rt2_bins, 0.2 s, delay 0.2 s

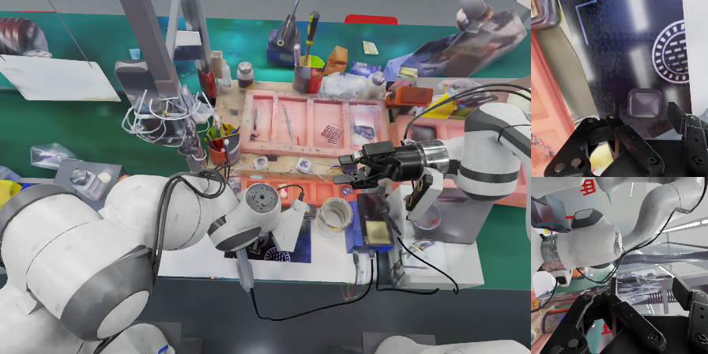R 385 -116 402, -17 99 0, 17 3 99, 71. L 330 42 30, 1 0 -100, -96 27 -1, 62. Camera 74 35 1075, 39 0 -92, 4 -100 2

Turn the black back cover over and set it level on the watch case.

0 128 128 128 128 128 128 52 123 133 154 128 128 127 35
